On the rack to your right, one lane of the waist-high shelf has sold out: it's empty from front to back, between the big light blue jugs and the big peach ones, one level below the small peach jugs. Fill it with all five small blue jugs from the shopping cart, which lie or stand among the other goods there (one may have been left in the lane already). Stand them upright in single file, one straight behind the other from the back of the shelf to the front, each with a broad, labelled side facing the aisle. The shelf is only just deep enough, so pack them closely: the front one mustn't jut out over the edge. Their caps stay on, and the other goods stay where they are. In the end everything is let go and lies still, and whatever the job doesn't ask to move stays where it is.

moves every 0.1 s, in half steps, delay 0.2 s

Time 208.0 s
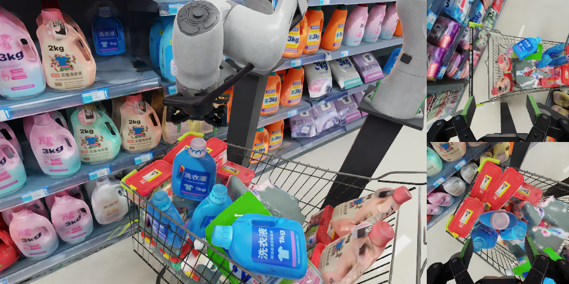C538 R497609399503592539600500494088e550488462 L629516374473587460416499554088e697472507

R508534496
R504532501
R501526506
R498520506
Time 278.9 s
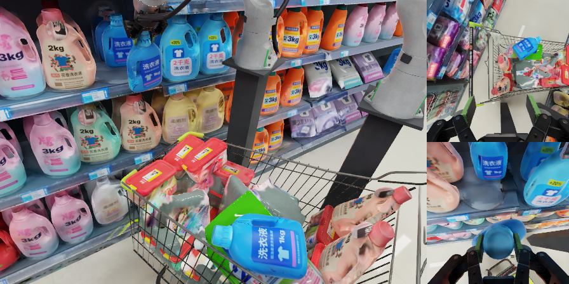C538 R444580493473577558589497545053e530450514 L629516374473587460416499554088e697472507

R500488500
R504502498
R507508498
R504510498
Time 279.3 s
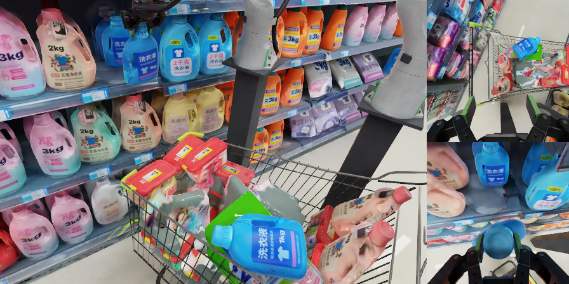C538 R443575494470577557589500546053e532449517 L629516374473587460416499554088e697472507

R500506497
R497504498
R494502498
R495502496
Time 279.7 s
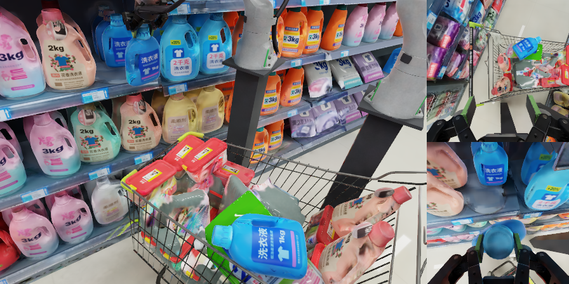C538 R444576494470576557589500546053e532449517 L629516374473587460416499554088e697472507

R495502496
R496502495
R495502496
R495502496
R497502498
R497502498
R497502498
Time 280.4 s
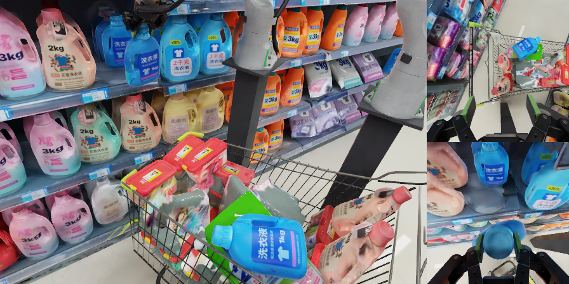C538 R444576494470577557589500546053e531449517 L629516374473587460416499554088e697472507

R482502521514504508490
R470502545529510514490
R457502565543514519490
R453506575552518521490
R450508575553518522490
R449508574556518521490
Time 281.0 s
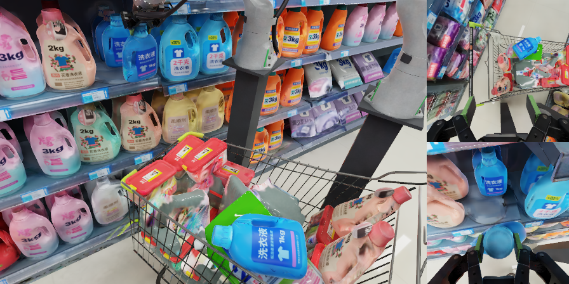C538 R440575502467565569591501542053e528451512 L629516374473587460416499554088e697472507

R450506572557518520490
R451502573559518518490
R451500573559516518490
R452498576561516518490
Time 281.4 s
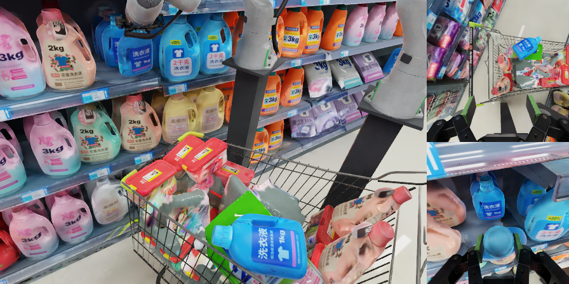C538 R433576513469542585594501534053e521459499 L629516374473587460416499554088e697472507

R454498580563516516490
R455496581564518514490
R455496586564518514490
R455496586562516513490
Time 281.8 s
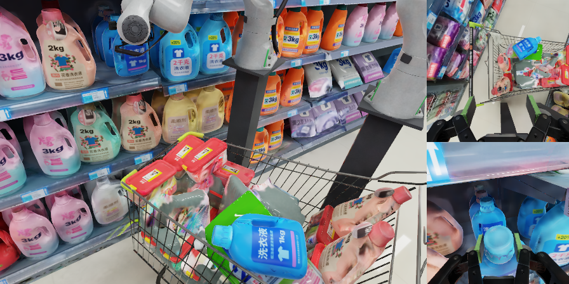C538 R425576523473516595596501527053e513472487 L629516374473587460416499554088e697472507

R468496568549512508490
R473498564538510505490
R481496560530508502490
R485492561526508502490
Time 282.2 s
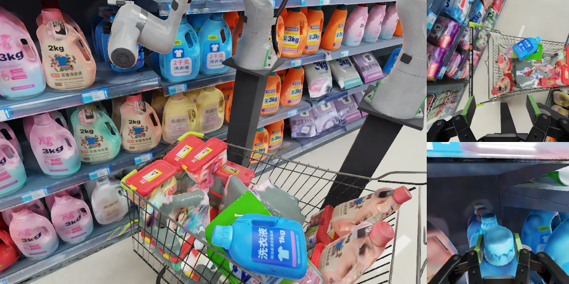C538 R418577532477493597597502523053e506486479 L629516374473587460416499554088e697472507

R488490561522508501490
R495490558520508500490
R498490553520508500490e491540486
R502492548518508499490e495540484
